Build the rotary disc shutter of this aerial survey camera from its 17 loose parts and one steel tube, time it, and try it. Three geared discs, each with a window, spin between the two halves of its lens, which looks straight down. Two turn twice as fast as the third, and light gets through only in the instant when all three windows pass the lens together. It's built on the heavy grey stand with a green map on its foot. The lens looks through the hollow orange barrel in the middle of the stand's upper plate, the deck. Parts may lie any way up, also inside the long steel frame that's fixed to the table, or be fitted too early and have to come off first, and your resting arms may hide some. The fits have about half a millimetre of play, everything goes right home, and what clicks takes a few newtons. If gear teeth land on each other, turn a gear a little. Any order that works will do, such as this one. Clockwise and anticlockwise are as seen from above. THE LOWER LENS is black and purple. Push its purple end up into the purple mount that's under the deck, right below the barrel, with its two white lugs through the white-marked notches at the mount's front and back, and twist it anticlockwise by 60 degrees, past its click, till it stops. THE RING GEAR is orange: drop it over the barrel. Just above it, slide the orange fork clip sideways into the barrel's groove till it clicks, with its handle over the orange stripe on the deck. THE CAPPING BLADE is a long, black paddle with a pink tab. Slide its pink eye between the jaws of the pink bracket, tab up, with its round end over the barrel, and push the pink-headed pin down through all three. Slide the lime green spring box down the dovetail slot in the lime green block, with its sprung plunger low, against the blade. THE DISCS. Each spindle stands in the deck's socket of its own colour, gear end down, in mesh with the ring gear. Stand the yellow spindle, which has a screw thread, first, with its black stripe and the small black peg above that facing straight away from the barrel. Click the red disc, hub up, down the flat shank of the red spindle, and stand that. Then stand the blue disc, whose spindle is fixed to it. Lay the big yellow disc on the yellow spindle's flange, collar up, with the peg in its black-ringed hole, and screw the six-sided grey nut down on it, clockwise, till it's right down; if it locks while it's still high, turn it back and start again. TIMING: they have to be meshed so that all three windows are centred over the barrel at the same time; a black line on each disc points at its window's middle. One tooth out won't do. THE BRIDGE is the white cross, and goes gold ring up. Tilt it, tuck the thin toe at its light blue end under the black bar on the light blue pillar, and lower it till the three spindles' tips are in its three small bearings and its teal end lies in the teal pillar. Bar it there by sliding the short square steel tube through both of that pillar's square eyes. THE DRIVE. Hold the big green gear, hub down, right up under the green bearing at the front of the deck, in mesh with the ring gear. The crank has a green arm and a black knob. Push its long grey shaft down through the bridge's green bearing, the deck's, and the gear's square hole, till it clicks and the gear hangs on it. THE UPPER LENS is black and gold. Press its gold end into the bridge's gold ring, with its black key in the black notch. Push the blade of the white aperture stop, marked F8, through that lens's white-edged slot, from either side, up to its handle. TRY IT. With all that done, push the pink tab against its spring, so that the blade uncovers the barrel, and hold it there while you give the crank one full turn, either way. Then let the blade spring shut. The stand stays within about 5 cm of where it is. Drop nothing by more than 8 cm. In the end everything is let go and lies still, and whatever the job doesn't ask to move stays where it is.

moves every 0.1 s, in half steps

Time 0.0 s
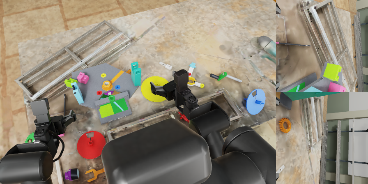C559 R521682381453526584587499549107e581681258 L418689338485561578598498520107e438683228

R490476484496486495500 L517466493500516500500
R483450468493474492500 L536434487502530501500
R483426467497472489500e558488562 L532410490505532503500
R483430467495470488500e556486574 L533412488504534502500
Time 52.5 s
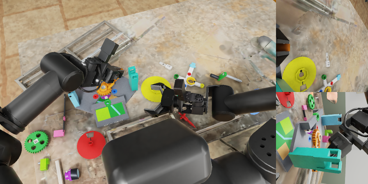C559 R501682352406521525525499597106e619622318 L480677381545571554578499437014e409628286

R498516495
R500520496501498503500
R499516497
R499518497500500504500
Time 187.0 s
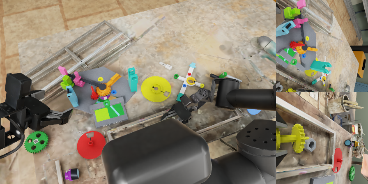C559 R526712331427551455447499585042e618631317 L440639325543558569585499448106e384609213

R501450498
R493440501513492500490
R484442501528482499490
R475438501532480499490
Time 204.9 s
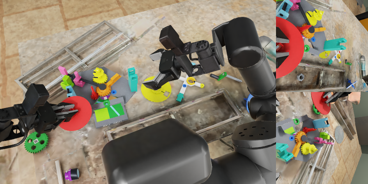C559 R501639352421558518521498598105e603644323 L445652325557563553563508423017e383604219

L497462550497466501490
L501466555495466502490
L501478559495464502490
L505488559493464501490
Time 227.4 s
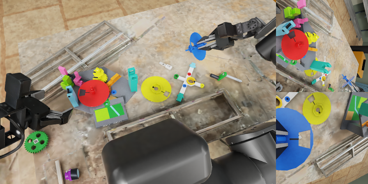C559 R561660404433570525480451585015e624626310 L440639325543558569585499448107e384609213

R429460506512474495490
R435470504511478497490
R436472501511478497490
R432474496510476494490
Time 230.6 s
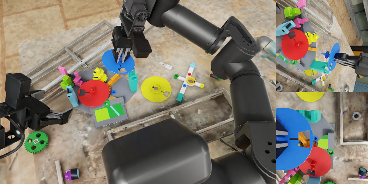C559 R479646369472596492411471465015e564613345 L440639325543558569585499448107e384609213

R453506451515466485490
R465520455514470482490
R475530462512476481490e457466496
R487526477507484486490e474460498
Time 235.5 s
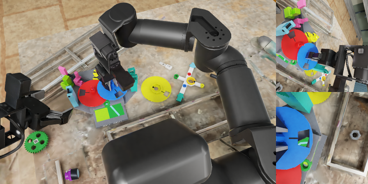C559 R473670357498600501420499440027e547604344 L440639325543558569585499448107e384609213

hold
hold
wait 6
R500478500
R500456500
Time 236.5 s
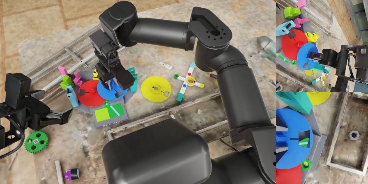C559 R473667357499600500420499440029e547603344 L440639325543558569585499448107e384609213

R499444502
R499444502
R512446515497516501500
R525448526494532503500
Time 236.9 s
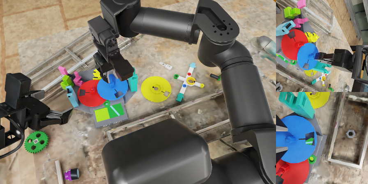C559 R474656359498600499416497447029e550598343 L440639325543558569585499448107e384609213

R536454530494538503509
R541460526494536503509
R544466519494536503510
R548472516495536502506e564468495
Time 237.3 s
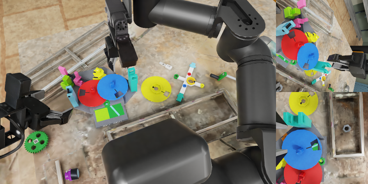C559 R482648363494600494404493472040e562593344 L440639325543558569585499448107e384609213

R551480511493536501507e565470491
R554484510494538503505
R555494503494538503508
R555500502492536503506
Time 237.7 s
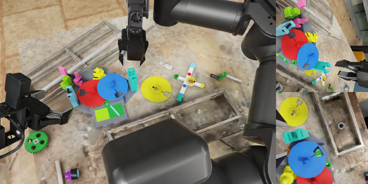C559 R493645365490599492400490501048e577590342 L440639325543558569585499448107e384609213

R555510499492534503508
R557516498492536503505
R556524495492536503508
R556530497494538503506
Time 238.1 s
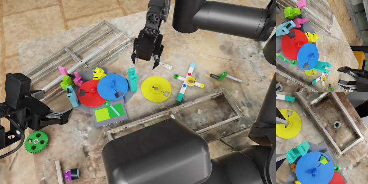C559 R504649365485598490405489528057e591591338 L440639325543558569585499448107e384609213

R553538498492538503508
R553542498492536503505
R549552501492536503508
R546558502492536503506
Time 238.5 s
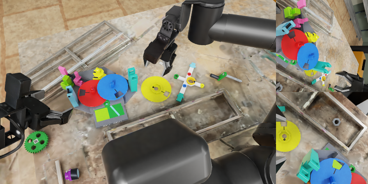C559 R515657366480597490417488554066e602595333 L440639325543558569585499448107e384609213

R528540499495520502500
R522542500495520502505
R525554508494528503505
R525548504493522501500
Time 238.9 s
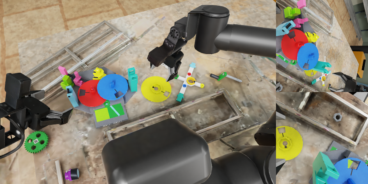C559 R520666368476597490428489568072e606599331 L440639325543558569585499448107e384609213

R519550507493522501505e511530497
R518562514494526503500e508534497
R519560512493524501500
R514558516493522501500
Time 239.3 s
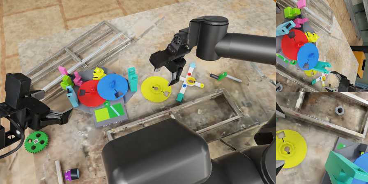C559 R523677371473596491440491580076e608604330 L440639325543558569585499448107e384609213

R509564522495524502500
R511570522493526501500
R505568525493524501500
R502570530493522501500
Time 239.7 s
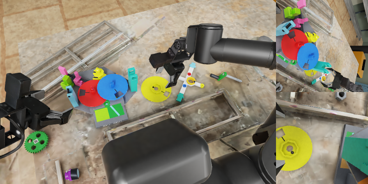C559 R524689377470595492456493589076e606608332 L440639325543558569585499448107e384609213

R501568528496520500500
R502548519496514500500
R499538515496512500500e487528507
R494534520497512501500e485528508
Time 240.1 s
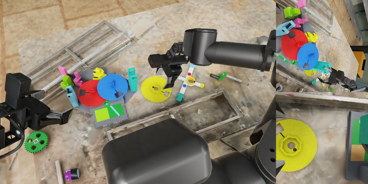C559 R524698381469595493466496594076e602612334 L440639325543558569585499448107e384609213

R494534515497510501500
R495528513500508500500
R496524512500506500500
R496520507497504501500
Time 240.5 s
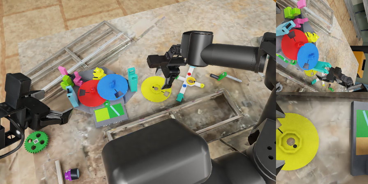C559 R523703384468595494471496596076e599615336 L440639325543558569585499448107e384609213

R498516508497504501500
R498514508500504500500
R496514507500504500500
R495516506497504501500
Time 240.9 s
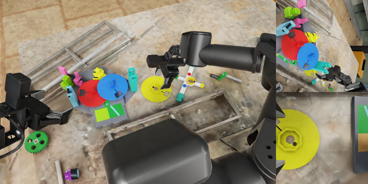C559 R523706386468594494473497596076e598617336 L440639325543558569585499448107e384609213

R497512505
R499506502
hold
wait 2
R490518497500502500500
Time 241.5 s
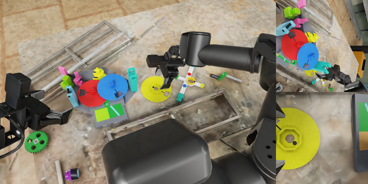C559 R522707386467594494475497597076e597617337 L440639325543558569585499448107e384609213

R484532496
R488526492
R493522496
R494522499
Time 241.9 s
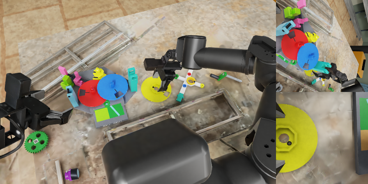C559 R520712386467594494475497597076e594620338 L440639325543558569585499448107e384609213

R495520497
R496516498
R496516498
R495516497
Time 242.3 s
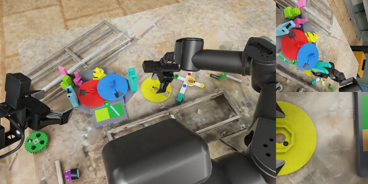C559 R519715385467594494475497597076e593621338 L440639325543558569585499448107e384609213

R495516497
R496510498
R499508497
R498508499
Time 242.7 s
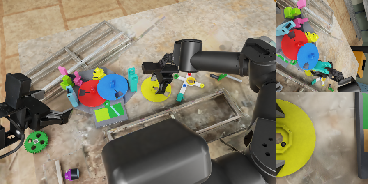C559 R518717385467594494475497597076e592622338 L440639325543558569585499448107e384609213

R498508499500502500460
R501504498500502500460
R503502499500500500460
R501500498500500500460
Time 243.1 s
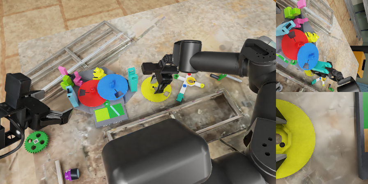C559 R517718385467594494476497597056e591623338 L440639325543558569585499448107e384609213

R501500498500500500460
R502500501500500500460
R502500501
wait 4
R500476500
R500450500
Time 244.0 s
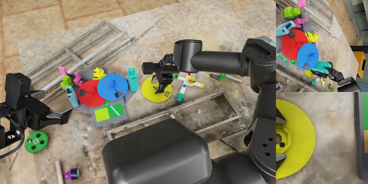C559 R518716384468594494476498597056e592621338 L440639325543558569585499448107e384609213

R485432499500486500490
R471426494502470501490
R462414507502470501490
R460402520502478501490
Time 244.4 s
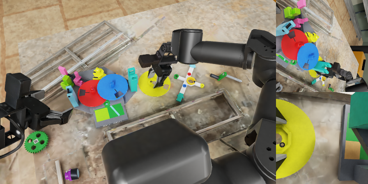C559 R514700384470594487460499592056e591615340 L440639325543558569585499448107e384609213

R457396539504484502490
R457398543504486502490e460478516
R454400546503488499490e453480516
R448402543502488501490
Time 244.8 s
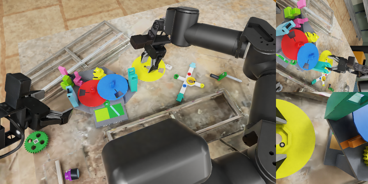C559 R505680391472595484450500587056e582610343 L440639325543558569585499448107e384609213

R441404539504488502490
R440406537504490502490
R430412527502490501490
R423418519502490501490
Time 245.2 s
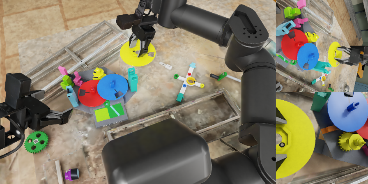C559 R495665397472595483445499583056e570605345 L440639325543558569585499448107e384609213

R423440501502490501490
R431458489502492501490
R435468482502492501490
R438478472502494501490
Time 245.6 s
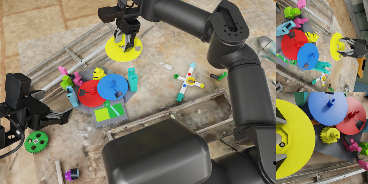C559 R479655395473595482439498579056e555601345 L440639325543558569585499448107e384609213

R439488462500494500490
R439492457500494500490
R439500453
R443506450502494501490
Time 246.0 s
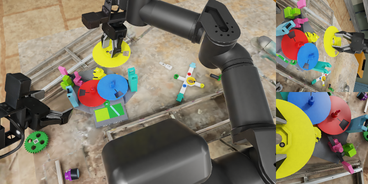C559 R467655386474595481437498578056e549601344 L440639325543558569585499448107e384609213

R451508452500494500490
R467504467e488512498
R476506472e491514500
R475510469499498502490
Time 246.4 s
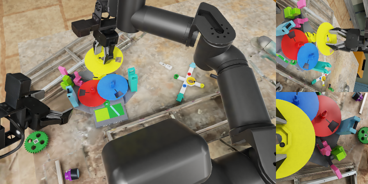C559 R461656379474595481436498577056e547602344 L440639325543558569585499448107e384609213

R476510472
R481508476
R483506480
R486504484
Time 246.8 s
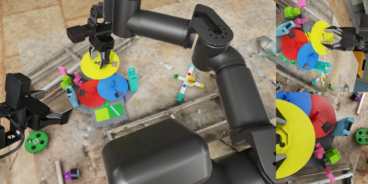C559 R457658375474595481435498576056e546603343 L440639325543558569585499448107e384609213

R487504486500498500490
R489504487
R489504487
R489504487
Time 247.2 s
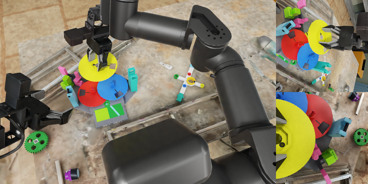C559 R455659373474595481435498576056e545603343 L440639325543558569585499448107e384609213

R492502489
R497500494
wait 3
R498502499
R496504498501500498490
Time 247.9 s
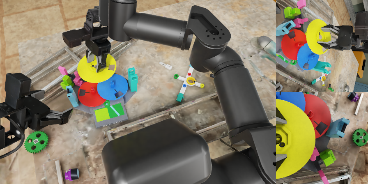C559 R455659372474595480435498576056e544603343 L440639325543558569585499448107e384609213

R498508499
R500512500
R501516503
R501516503
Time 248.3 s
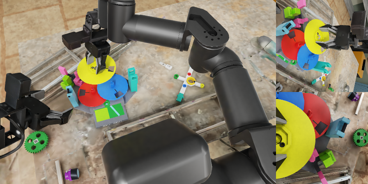C559 R454661372475595480435498576056e543604343 L440639325543558569585499448107e384609213

R503516504
R501514503
R502514501
R501514503
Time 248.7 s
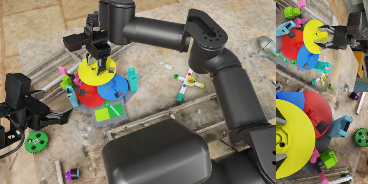C559 R454664372475595480435498576056e543605343 L440639325543558569585499448107e384609213

R502510501
R502506501
hold
hold
R501506503
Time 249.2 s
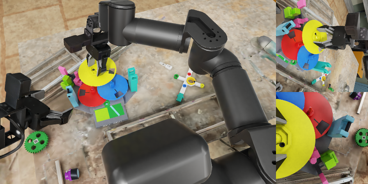C559 R454665372475595480435498576056e543606343 L440639325543558569585499448107e384609213

R501512503
R501514503
R502514501
R500512500
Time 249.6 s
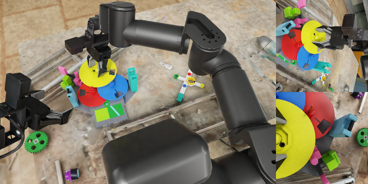C559 R454667372475595481435498576056e543607343 L440639325543558569585499448107e384609213

R500514500
R499508502
hold
hold
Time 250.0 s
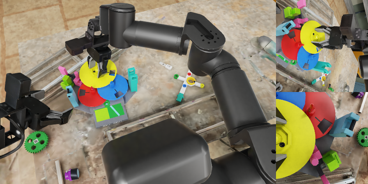C559 R454668372475595481435498576056e543607343 L440639325543558569585499448107e384609213

hold
hold
R502502501500500500516
R502502501500500500516
R500502500500500500513
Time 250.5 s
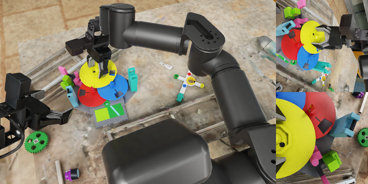C559 R454668372475595481435498576068e543608343 L440639325543558569585499448107e384609213

hold
hold
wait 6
R505486503 L520524497496500503492
R508470506 L541546494493498505492
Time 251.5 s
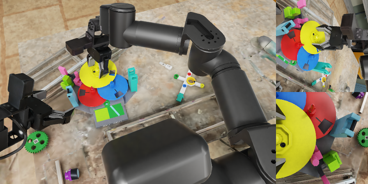C559 R455667373475595481435498576069e544607343 L442641326541559570586499449103e384607214

R510462507 L553558489488500505494
R508460506 L553560489488502505490
R510462507 L553560489490500506491
R510462507 L552562486489500503494
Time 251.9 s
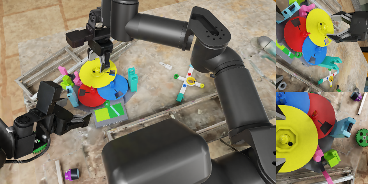C559 R457660374475595481434498576069e546604344 L453651325538564566587500450091e384597223

R522468496499510506508 L553560485489500503490
R537474485498518512508 L552560486488500505491
R546476481497518514505 L555560486488502505494
R542476479495518513507 L554560487488500505490
